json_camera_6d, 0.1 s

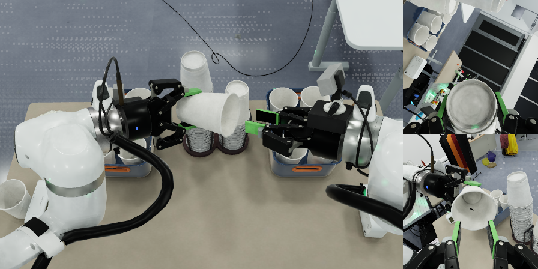R 104 -25 740, -85 -22 47, 51 -48 71, 44. L -10 -56 809, 88 -21 43, 0 -90 -43, 68. Camera 1058, -2 -55 -83
{"right": {"position": [0.104, -0.025, 0.740], "rotation": [-0.077, -0.848, -0.524, 0.514, -0.484, 0.708], "gripper": 0.044}, "left": {"position": [-0.010, -0.056, 0.809], "rotation": [-0.480, -0.380, 0.790, -0.003, -0.900, -0.435], "gripper": 0.068}}

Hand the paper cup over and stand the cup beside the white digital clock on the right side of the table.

{"right": {"position": [0.095, -0.027, 0.746], "rotation": [-0.083, -0.851, -0.519, 0.502, -0.485, 0.715], "gripper": 0.044}, "left": {"position": [-0.010, -0.057, 0.809], "rotation": [-0.481, -0.380, 0.790, -0.006, -0.900, -0.436], "gripper": 0.068}}
